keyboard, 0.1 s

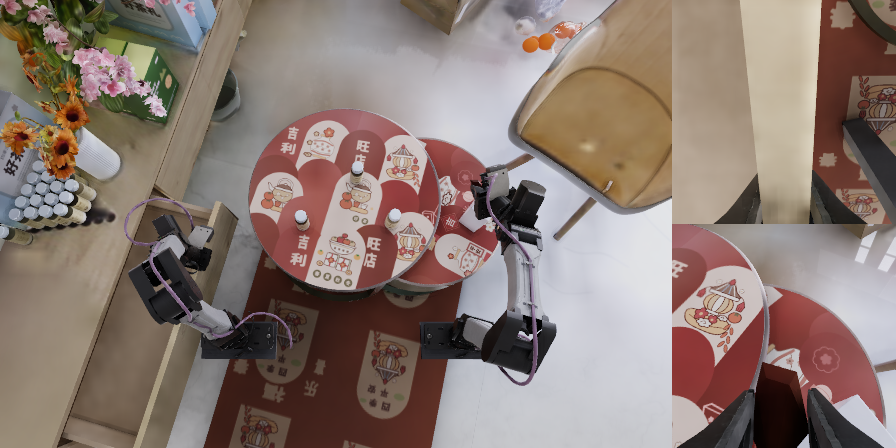R 376 1078 376, -24 63 74, 96 2 29, 27. L -420 1294 219, 1 100 2, 96 0 -27, 19. Camera 1262, 0 97 25, 100 0 0

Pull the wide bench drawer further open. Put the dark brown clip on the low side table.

R> a13 f1 s6 q1 x27 L> x19
